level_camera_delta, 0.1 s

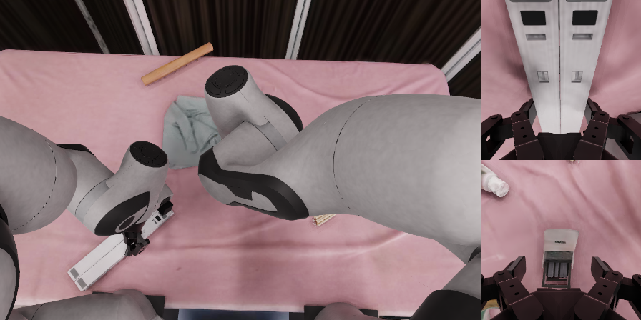R 47 748 266, 19 98 -8, -42 0 -91, 80. L -278 831 105, -38 85 -36, 69 0 -73, 58. Camera 853, 1 93 36, 100 -1 0

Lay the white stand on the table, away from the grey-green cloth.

R500502500500500500501 L500500500500500500466
